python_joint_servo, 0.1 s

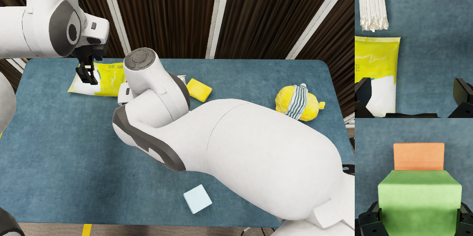R joints 11 22 20 -113 -11 133 -96, 527 52 141, -1 -1 -100, 100 -4 -1, 61. L joints -7 18 6 -99 -2 117 47, 645 237 261, 0 0 -100, -100 2 0, 85. Camera 225 -29 858, 39 1 -92, 0 -100 -1
right.servo_j([0.197, 0.385, 0.346, -1.970, -0.188, 2.314, -1.669])
right.gripper.move(0.061)
left.servo_j([-0.117, 0.316, 0.110, -1.721, -0.040, 2.037, 0.815])
left.gripper.move(0.085)

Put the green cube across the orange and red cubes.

right.servo_j([0.190, 0.398, 0.346, -1.984, -0.192, 2.349, -1.686])
right.gripper.move(0.040)
